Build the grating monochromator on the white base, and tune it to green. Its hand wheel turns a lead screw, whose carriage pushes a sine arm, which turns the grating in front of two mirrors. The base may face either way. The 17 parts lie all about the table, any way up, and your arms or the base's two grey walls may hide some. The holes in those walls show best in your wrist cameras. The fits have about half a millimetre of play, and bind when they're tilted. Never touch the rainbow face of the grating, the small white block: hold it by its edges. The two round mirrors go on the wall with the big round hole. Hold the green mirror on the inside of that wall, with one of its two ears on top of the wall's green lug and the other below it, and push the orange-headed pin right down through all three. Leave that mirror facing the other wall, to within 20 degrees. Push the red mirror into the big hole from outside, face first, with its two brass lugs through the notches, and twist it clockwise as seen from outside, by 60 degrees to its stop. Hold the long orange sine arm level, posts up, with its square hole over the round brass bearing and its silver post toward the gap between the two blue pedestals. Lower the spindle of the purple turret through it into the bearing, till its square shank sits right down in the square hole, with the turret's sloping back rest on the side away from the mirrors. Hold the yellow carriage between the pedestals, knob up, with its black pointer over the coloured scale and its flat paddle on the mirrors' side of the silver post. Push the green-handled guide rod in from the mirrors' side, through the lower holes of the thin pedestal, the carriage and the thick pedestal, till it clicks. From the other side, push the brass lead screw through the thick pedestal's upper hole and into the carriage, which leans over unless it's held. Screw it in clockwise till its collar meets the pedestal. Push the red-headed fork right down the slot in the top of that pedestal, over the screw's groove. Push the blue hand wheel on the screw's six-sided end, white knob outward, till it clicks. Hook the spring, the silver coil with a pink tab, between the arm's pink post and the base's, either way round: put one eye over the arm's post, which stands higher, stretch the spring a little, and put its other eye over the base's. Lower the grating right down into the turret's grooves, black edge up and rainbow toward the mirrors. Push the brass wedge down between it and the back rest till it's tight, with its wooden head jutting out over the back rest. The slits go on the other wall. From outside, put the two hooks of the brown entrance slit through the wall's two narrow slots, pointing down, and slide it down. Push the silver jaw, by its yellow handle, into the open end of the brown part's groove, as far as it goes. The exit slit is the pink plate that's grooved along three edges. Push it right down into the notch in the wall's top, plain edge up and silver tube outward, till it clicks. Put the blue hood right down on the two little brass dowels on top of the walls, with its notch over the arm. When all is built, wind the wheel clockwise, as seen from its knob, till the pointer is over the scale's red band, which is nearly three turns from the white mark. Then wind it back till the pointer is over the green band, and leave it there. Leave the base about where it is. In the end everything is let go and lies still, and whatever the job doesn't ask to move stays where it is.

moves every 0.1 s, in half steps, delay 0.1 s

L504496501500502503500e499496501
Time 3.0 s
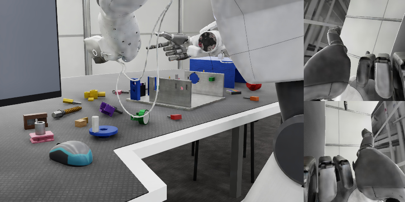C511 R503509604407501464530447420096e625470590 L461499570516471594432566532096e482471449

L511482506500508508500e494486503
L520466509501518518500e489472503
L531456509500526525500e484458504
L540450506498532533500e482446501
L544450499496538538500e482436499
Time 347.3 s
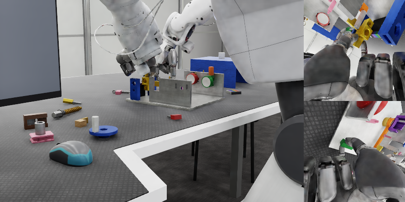C511 R514547591529591469569458441012e589450586 L497537565532579552417497556012e481466454

R499500499 L499500501
R499500496 L499500501
R499500496 L499502501
R497500497
R497500497 L500500500e497490506
R496500496 L501500499e497490506
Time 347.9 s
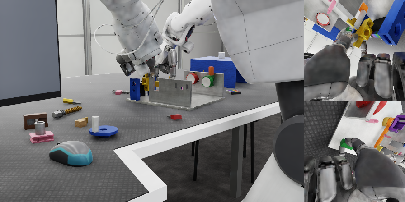C511 R513547591529591469568458440012e589450586 L497537566532579552417497556012e481466454

R496500496
L500498500
L499498501
L497500500
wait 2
R496500496 L501500499501498501490
R493500490 L500500497503496500490
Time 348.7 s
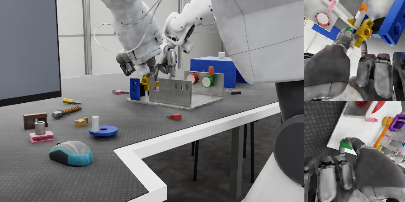C511 R513547590529591469569458441012e589450586 L497537566532579552417496556012e481465455

R492500489
R490500490
R492500489
R492500489 L499500496
R490500490 L496500496
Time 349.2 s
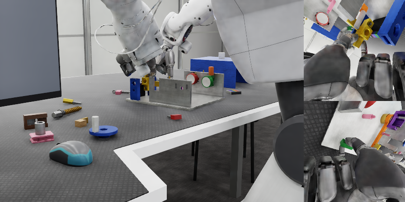C511 R510547587529591469569458441012e587450585 L497537565531579553417496555012e481465454

R490500490 L496500496
R492500489 L497500497
R490500487 L497500497
R493500493
R494500494 L497500497
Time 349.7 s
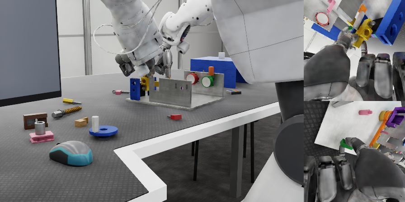C511 R508548585529591469569458441012e586451584 L496537564531579553417496555012e480465454

R493500493 L499500496
R492500491 L499500496e499490504
R493500493 L497500497e497490506
R494500494
R494500494 L499502499
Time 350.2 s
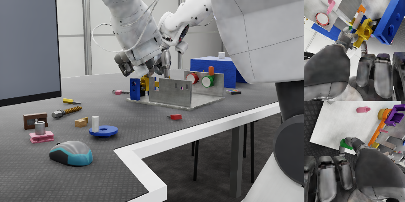C511 R507548583529590469568458441012e585451584 L496537564531579553417496555012e480464454

R494500494
R494500494
R493500493
R493500493
R493498493
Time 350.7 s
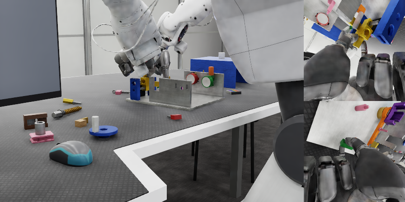C511 R506548582529590469568458440012e584451583 L496537564531579553417496555012e480464454

R492498491
R490500490
R492500491
R492500491
R493500493
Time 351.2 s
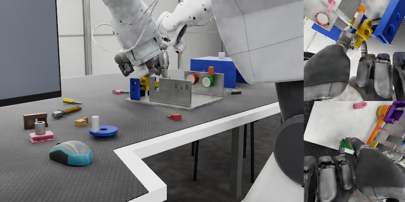C511 R505548581529590469568458440012e583451583 L496537564531579553417496555012e480464454

R496498496 Le499492504
R494498497 Le499492504
R494500497
R497500497
R497500497
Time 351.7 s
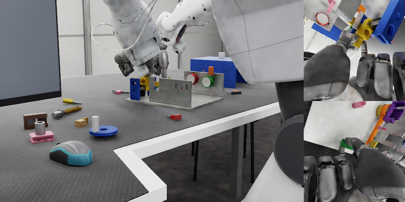C511 R505548580529590469568457440012e583452582 L496537564531579553417496555012e480463454

R496498499
R496498499
R497500497
R497500497
R496498499
R496498499
R497500497
R494498494
R493498493500502500491 L499502499501500501490
R492498491
R494498494
R497500497
hold
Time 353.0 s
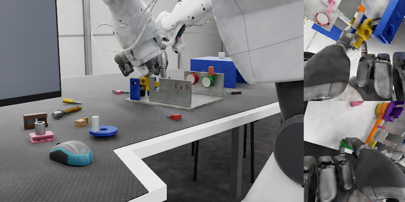C511 R504547579530590469567457440012e582452582 L496537564531578554417495555012e480463454

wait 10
R496498496 L500502497
R494498494 L503502497
R494500494 L501500499
R496500496
R494500494 L500500500
R493500493 L499500501
R492500491
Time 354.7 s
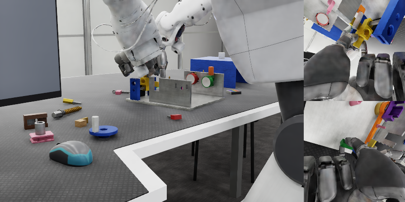C511 R503547579530590469567457440012e582452582 L496537564531578554417495555012e480463454

R492500491 L499502501
R493500490
R493500490 L500502500
R492500489 L500502497
R490500487 L503502497
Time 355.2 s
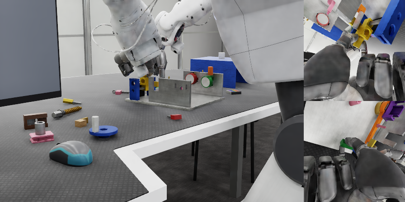C511 R503547579530591470567458439012e581452581 L496537564531578554417495555012e480463454

R500500500500500500491 L500500500
R500500500
R504502504
R506502506
R503502503
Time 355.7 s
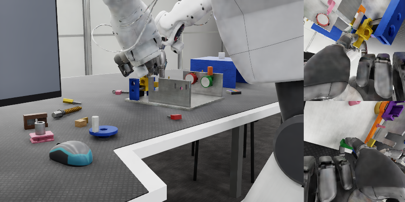C511 R503547579529591470567458439012e581452581 L495537564530579554416495555012e480463454

R501500501
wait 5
R503500503
R506500506
R506500506
R506500506
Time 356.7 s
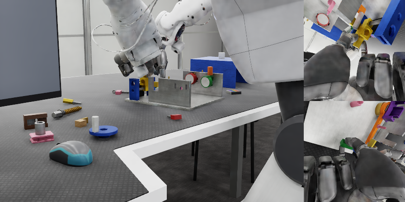C511 R503547579529591470567458439012e582452582 L496537564531579554417495555012e480463454

R503500503
hold
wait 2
R499502499496500501491
R497504494494502503491 L500498500
R496504493496504504491
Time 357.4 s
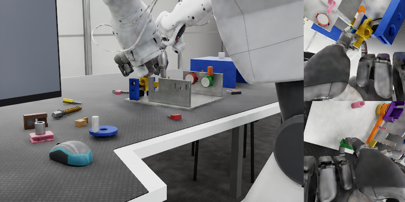C511 R504547580529590469567457439012e582452582 L496537564531578554416495555012e480463454

R497502494
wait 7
R497500497
R496500496 L501500499
R496502496 L501498499
R494502494 L500498500
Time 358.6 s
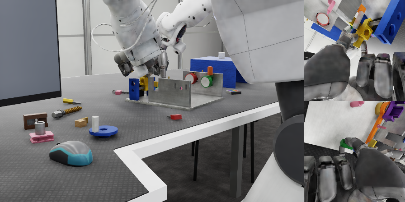C511 R504548580527590467567458439012e583452582 L495537564530579554416495555012e480463454

R496500493
R496500493 L499498501
R494500491 L499500501
R494500491 L499502501
R493500490
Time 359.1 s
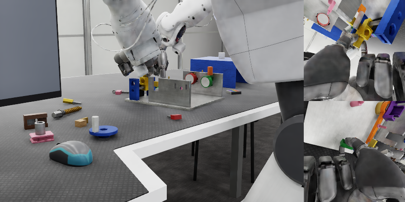C511 R503548579528591468566458438012e583452582 L496537564531579554417495555012e480463454

R493500490
R493500490 L499502499
R492500489
R493500490 L499500499
R493500490
R494500491 Le497490506
R494500491 Le499490507
R494500491
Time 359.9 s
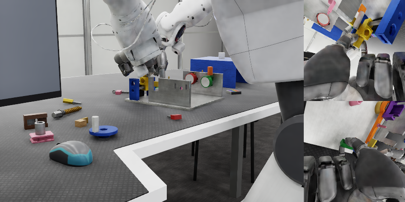C511 R503548579528591468566458438012e582452582 L496537564531578554417495555012e480462455

R494500491
R494500491
R494500491
R494500491
R494500491
R496500493
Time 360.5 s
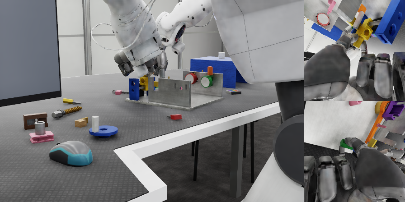C511 R503548579528591468566458438012e582452582 L496537564531578554417495555012e480462455

R496500493
R494500491
R494500491
R496500493
R497500494
R499500499
hold
R501500499
R501500501
R501500501
R503500503
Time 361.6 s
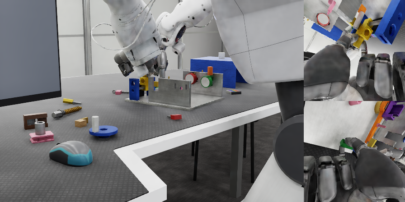C511 R503548579527591467567458439012e583452582 L496537564531578554417495555012e480462455

R506500506
R506500506
R504502504
hold
hold
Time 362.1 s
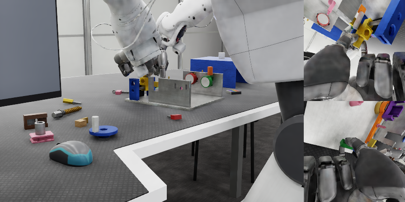C511 R503547579527590467567458439012e583452582 L496537564531578554417495555012e480462455

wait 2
R501500499503500497491 L500500500501502501490
R499498496506502494491 L499502501
R497496494506502494491 L499502501500502500490
R496496496
R497498497
R497498497
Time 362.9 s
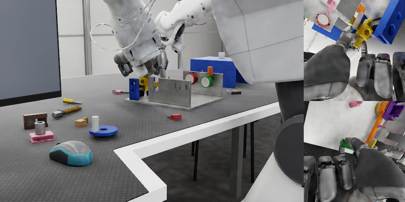C511 R504547579530591470565458437012e582452582 L495537564531578554417495556012e480462455

R497498497
R497498497
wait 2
R497500497 L501500499
R496500496
R497500494
R497500494
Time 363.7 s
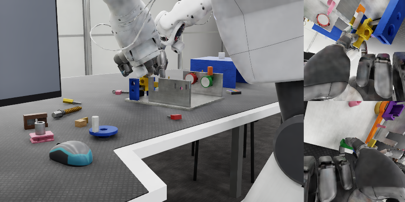C511 R503547579530591470565458437012e582452582 L495537564531578554417494556012e480462455

R496500496 L500500500
R496500496 L499500501
R497500494
R496500493
R494500494 L500502500
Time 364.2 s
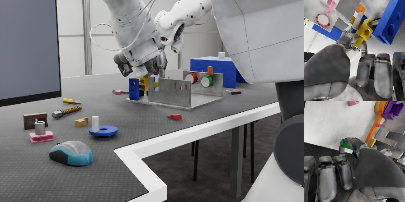C511 R503547578530591470565458437012e581452581 L495537564531578554417494556012e480462455

R494500491
R494500491
R493500490 L503502500
R493500490 L503502500
R493500490 L500500500
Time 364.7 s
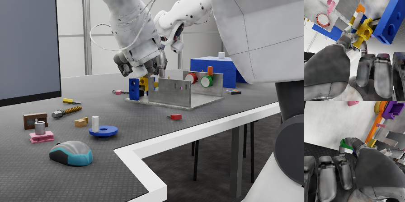C511 R503547578530591470564458436012e581452581 L495537564531578554417494556012e480462455

R494500491
R494500491
R493500490
R492500491
R494500491
R494500491
R494500491
R494500491
R493500493
R494498491
R494498491
R494500491
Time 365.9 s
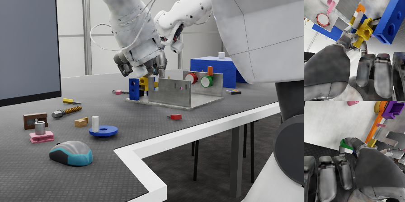C511 R503547578530591471564458436012e581452581 L495537564531578554417494556012e480462455

R494500491
R494500494
R497500497
R497498497
R500498500
R501500501
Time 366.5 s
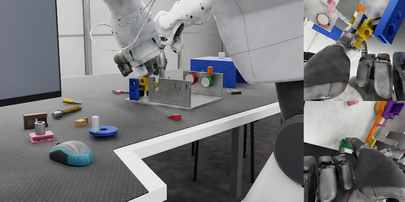C511 R503547578530591470565458437012e581452581 L495537564531578554417494556012e480462455

R501500501
R503500503
R506500506
R506500506
R504500504
